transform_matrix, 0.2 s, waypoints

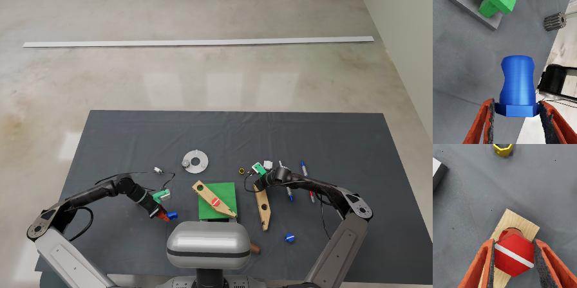R 472 -222 97, 28 19 -94, 59 -81 1, 32. L 302 203 172, -34 -55 -76, -74 -35 58, 36. Camera 52 -24 1212, 50 1 -87, -1 -100 -2
right matrix: 0.757 0.590 0.280 0.472 0.557 -0.807 0.195 -0.222 0.341 0.008 -0.940 0.097; gripper: 0.032
left matrix: 0.584 -0.739 -0.337 0.302 -0.758 -0.347 -0.553 0.203 0.291 0.578 -0.762 0.172; gripper: 0.036

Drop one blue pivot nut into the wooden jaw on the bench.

right gripper: 0.000
left matrix: 0.594 -0.705 -0.387 0.313 -0.763 -0.342 -0.548 0.193 0.254 0.621 -0.742 0.174; gripper: 0.000
